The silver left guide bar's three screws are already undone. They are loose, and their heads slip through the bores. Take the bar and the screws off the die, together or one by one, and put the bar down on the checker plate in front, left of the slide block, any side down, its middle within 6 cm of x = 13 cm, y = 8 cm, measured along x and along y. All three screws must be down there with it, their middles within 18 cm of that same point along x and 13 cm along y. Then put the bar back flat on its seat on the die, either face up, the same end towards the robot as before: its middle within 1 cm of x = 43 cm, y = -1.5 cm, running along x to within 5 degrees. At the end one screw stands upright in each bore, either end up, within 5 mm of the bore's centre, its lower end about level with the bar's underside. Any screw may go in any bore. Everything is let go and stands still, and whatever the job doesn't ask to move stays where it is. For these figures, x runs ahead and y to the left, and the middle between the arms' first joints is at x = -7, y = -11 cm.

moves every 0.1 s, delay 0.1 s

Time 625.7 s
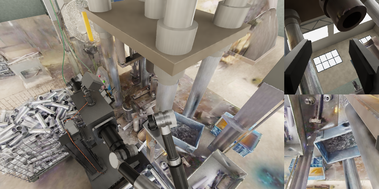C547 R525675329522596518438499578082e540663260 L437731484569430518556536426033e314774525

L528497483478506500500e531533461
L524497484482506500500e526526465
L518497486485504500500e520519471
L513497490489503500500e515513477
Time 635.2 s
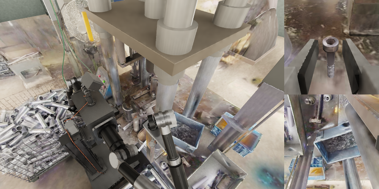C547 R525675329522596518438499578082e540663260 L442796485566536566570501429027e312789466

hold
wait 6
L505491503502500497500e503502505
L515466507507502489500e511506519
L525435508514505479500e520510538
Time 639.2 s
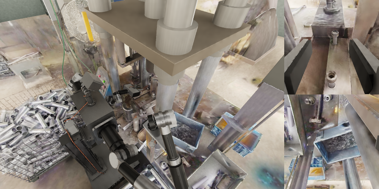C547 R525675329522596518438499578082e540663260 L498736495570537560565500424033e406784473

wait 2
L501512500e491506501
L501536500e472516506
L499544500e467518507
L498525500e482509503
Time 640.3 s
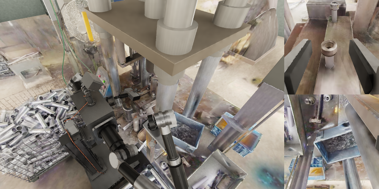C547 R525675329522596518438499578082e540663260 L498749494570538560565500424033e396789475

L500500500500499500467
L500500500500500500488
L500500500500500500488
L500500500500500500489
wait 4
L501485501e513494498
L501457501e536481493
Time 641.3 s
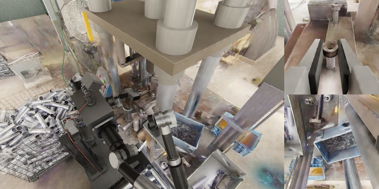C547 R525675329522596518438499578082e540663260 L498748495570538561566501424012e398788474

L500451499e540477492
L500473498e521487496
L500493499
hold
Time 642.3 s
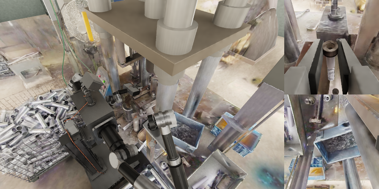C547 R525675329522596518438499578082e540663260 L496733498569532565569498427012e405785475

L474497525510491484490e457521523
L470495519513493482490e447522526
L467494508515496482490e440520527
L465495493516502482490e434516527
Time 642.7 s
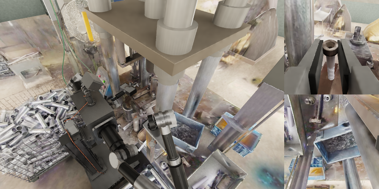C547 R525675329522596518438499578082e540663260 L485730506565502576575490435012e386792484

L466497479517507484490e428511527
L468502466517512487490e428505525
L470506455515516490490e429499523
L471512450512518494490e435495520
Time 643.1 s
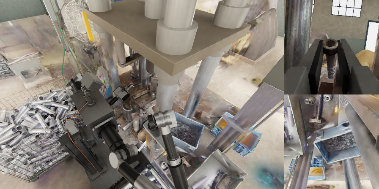C547 R525675329522596518438499578082e540663260 L471727495571468563563489423012e358796494

L474515450510518497490e442491518
L477516455508516499490e453490514
L482514465505513500490e465491510
L489510479503508501490e479494506
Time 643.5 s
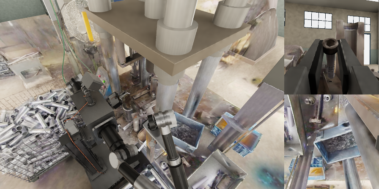C547 R525675329522596518438499578082e540663260 L461733475582457538541498409012e336794501

L495505493e492498502
hold
hold
hold
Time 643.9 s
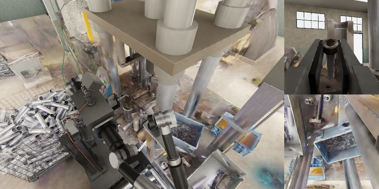C547 R525675329522596518438499578082e540663260 L459734472584457534537500407012e331792501

hold
L499510505496497503490e497502492
L494540515489491513490e484503474
L483578519481485525490e469501455
L468607512476482535490e460497442
L453615497477484540490e458491439
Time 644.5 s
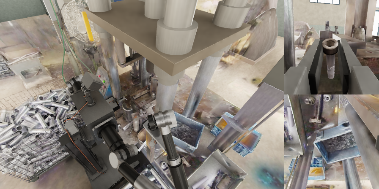C547 R525675329522596518438499578082e540663260 L454758478584489554553494416012e323792490

L448600484481489536490e463487448
L461563483488494524490e476489467
L483524491495498510490e490495486
L497504497
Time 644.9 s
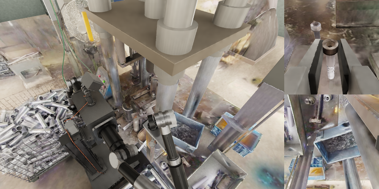C547 R525675329522596518438499578082e540663260 L436793473570536562566502425012e310789471

hold
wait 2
L500504500e499499502
L499511499e498499505
L499513499e498499505
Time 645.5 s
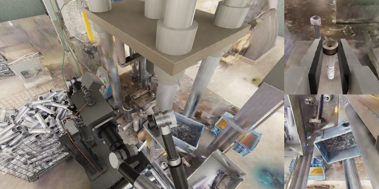C547 R525675329522596518438499578082e540663260 L436794473569537562566501425012e310789471

L499507500e498499503
hold
hold
hold
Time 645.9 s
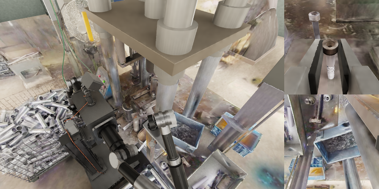C547 R525675329522596518438499578082e540663260 L436795473570536562566501425012e310789472

hold
L500501500500500500522
L500501500500500500522
L500501500500500500512
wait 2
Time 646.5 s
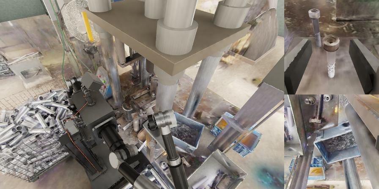C547 R525675329522596518438499578082e540663260 L436796473570536562566501425033e311789473

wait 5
L506490504503501497500e504502506
L520464515510502490500e515507520
L532430525519504481500e529511537
L536402525527505474500e540511552
L530388518532506470500e547508559
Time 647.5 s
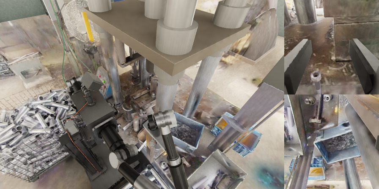C547 R525675329522596518438499578082e540663260 L445775480577509564563504423033e318791483

L519387506533506470500e548501561
L506400496530504474500e544496555
L498424490524503479500e536493544
L496455492515502487500e521494528
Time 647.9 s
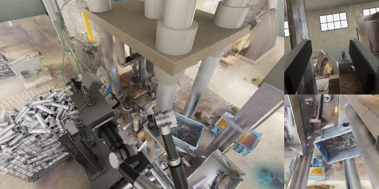C547 R525675329522596518438499578082e540663260 L452732481573452549561515422033e335792505

L498483497506501495500e508497512
L500497500
hold
hold
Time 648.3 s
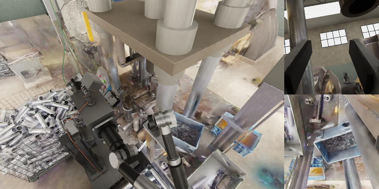C547 R525675329522596518438499578082e540663260 L451724480569442543562517423033e341791511

hold
L502499502499499501500e502501498
L508498509498496502500e508504493
L516497519496493503500e516507487
L524495527493491505500e525509481
L529496534491489507500e533511474
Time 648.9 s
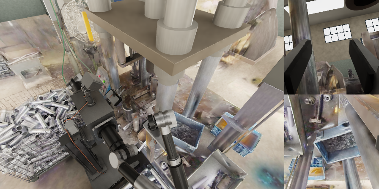C547 R525675329522596518438499578082e540663260 L456723486569447550566517427033e345793507

L533498538488488508500e538510469
L536501540486489510500e544509463
L538505538484491512500e546505460
L539511535482494514500e548502456
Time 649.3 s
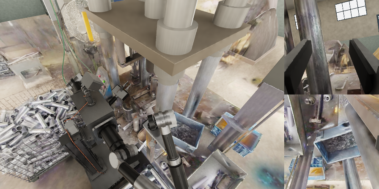C547 R525675329522596518438499578082e540663260 L471724502565468569575516436033e361796494

L540514528480498515500e548497454
L540518520480501514500e547493453
L540519510481505513500e544489454
L538519500481509512500e540486455
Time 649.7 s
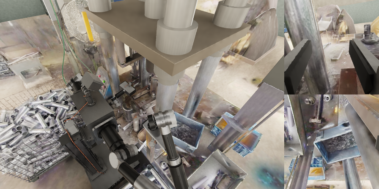C547 R525675329522596518438499578082e540663260 L488732513568504574572514433033e380795475

L537517491482511510500e537483458
L533513486484512508500e531482462
L529510482487512506500e526483467
L524506482490511503500e519485474
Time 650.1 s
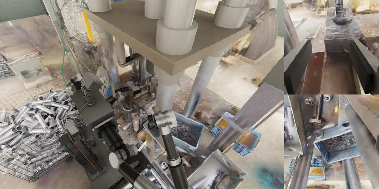C547 R525675329522596518438499578082e540663260 L503739509576531557558506419033e395789459

L517504485492508502500e513488481
L509502491495504501500e508493489
L504500497e503497495
hold
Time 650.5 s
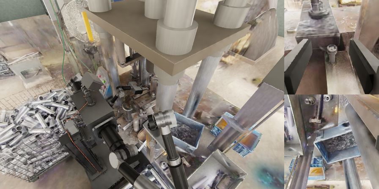C547 R525675329522596518438499578082e540663260 L509740503580538546550500413033e400784452

hold
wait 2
L507508502500504500500e497504508
L519522508500509500500e492509522
L519526512500508500500e491510524
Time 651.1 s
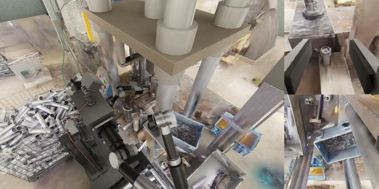C547 R525675329522596518438499578082e540663260 L512743503583537542545499411033e399785453

L508514508500503500500e495505512
L501504503
hold
hold
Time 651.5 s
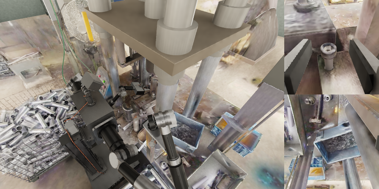C547 R525675329522596518438499578082e540663260 L515748506585538538541499409033e397787459

hold
L500500500500500500467
L500500500500500500467
L500500500500500500489
L500500499500500500489
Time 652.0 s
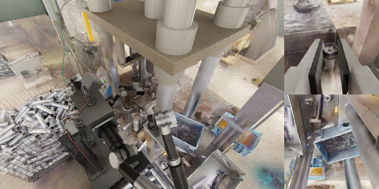C547 R525675329522596518438499578082e540663260 L515748506585538538541499409012e399786459

L500500500500500500489
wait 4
L500485501e513494502
L500458501e534482504
L501451500e538478503
L501471499e520488501
L500493499
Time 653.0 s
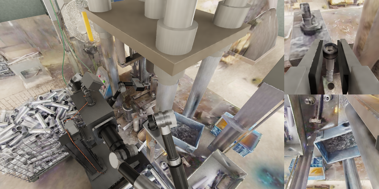C547 R525675329522596518438499578082e540663260 L515734506585537538541499409012e407781460

hold
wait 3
L495496507503497499490e495505508
L480488522511491494490e479517526
L463477528520486487490e457529546
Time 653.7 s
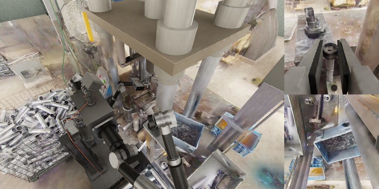C547 R525675329522596518438499578082e540663260 L513732509584534543545502411012e405783464

L453473514525488483490e440532558
L453475491525495483490e433526559
L460484476521502487490e438517551
L474494478514504493490e457508533
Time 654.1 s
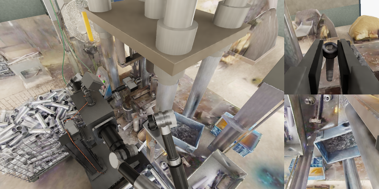C547 R525675329522596518438499578082e540663260 L495720511581496558558516420012e384793484

L489500491505502498490e482503513
L498501498
hold
hold
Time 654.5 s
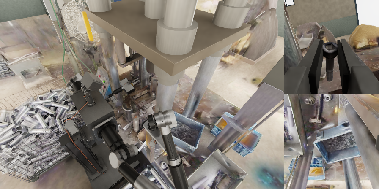C547 R525675329522596518438499578082e540663260 L490720508582488556557521420012e374795491

hold
L498501500500499499490e497501500
L494505499500498498490e491502500
L487509497500497497490e482504500
L481513494499497496490e475505499
L476515490499497495490e468505499
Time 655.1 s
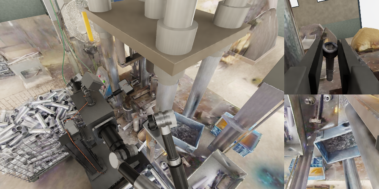C547 R525675329522596518438499578082e540663260 L486722506580485558560517422012e370796490

L472516486500498493490e462504499
L469516480501499492490e458503498
L468515475501500492490e457501498
L468513470501503491490e458499498
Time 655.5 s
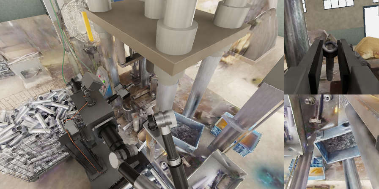C547 R525675329522596518438499578082e540663260 L474727500576475561564510424012e354797490

L468511466501505491490e458497498
L469509466501505493490e461496497
L472507467500506493490e466495497
L477506471500506494490e472495499
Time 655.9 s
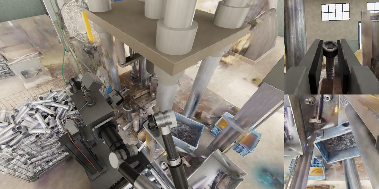C547 R525675329522596518438499578082e540663260 L461730486575464555560502420012e338796489

L482505478500505496490e479496499
L489502486500503498490e487497499
L496501495e495499499
hold
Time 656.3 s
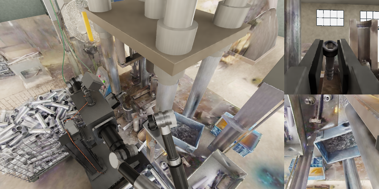C547 R525675329522596518438499578082e540663260 L455732478576460551555499417012e330795488

hold
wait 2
L498518500495498504490e494500491
L491565498484494516490e479497468
L475614486473490531490e462491444
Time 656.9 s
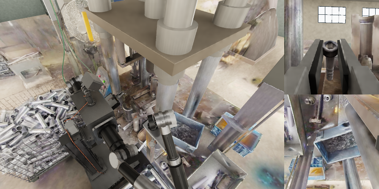C547 R525675329522596518438499578082e540663260 L453739478577468556558497418012e327794484

L453635466469488539490e454483431
L440620451473490538490e458478436
L452576458483495526490e472482457
L479528480493498510490e488491482
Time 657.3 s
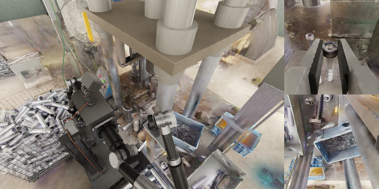C547 R525675329522596518438499578082e540663260 L434789464567531567571500429012e312789461

L496505496
hold
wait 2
L500504500e499500502
L499511500e499500505
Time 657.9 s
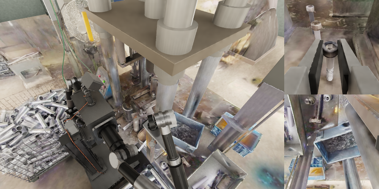C547 R525675329522596518438499578082e540663260 L431793461565537567572501430012e310787457

L499513499e499500505
L500507500e499500503
hold
hold
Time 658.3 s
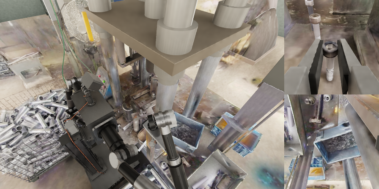C547 R525675329522596518438499578082e540663260 L431795461565536567572501430012e310787458

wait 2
L500501499500501501540
L500501499500501501540
L499500500500500500525
hold
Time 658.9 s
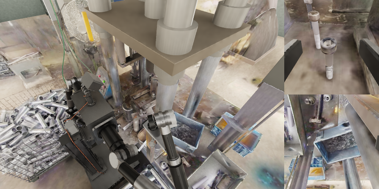C547 R525675329522596518438499578082e540663260 L431796461565537567571501430051e310787458

hold
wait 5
L505493505502500497500e504503505
L517470519509500489500e515510518
L530441533518500480500e528517535
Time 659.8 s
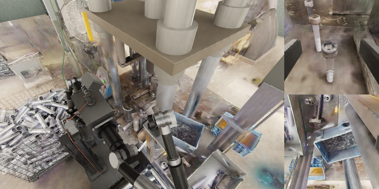C547 R525675329522596518438499578082e540663260 L433793463566532568571500430052e312788461

L535415538524501473500e540519550
L530398534528502469500e547517560
L519391525530502467500e551511565
L507395512530502467500e550504563
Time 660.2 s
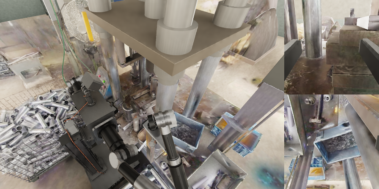C547 R525675329522596518438499578082e540663260 L445756477569478569570498429052e327794481

L497409501527502471500e545498556
L492432496521502478500e535494544
L493460496513501487500e521495528
L497486498505500495500e508498511
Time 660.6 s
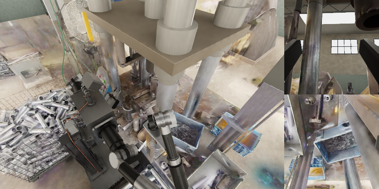C547 R525675329522596518438499578082e540663260 L444722478554433551567498426052e343794502

L500498499
hold
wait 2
L502499503e501500500
L506499509497498502500e506501498
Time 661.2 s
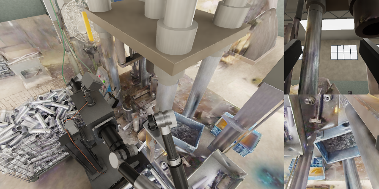C547 R525675329522596518438499578082e540663260 L444719478552430549566498425052e346794504

L511500518494494503500e513503493
L516500526491492504500e519504489
L521502532489491506500e524504487
L524504535486491508500e529504484
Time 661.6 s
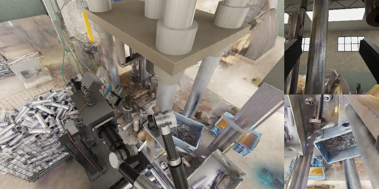C547 R525675329522596518438499578082e540663260 L449721487552439560573495432052e351795501

L527507536484491510500e533503481
L529511535483492512500e536502479
L531516531482494514500e538500478
L534519525480496515500e540498475
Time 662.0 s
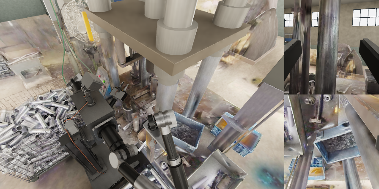C547 R525675329522596518438499578082e540663260 L461725502551465579582494444052e365796493

L536521517480499516500e541496473
L536522508481503516500e539494474
L536522499481507516500e537492475
L536520491482509515500e536490474
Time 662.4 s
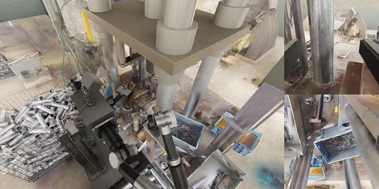C547 R525675329522596518438499578082e540663260 L476736508556503583583499444052e381794482

L534516483484511514500e533489475
L532514478486513513500e529488477
L528510475488514510500e524489479
L523506474491513508500e520490482
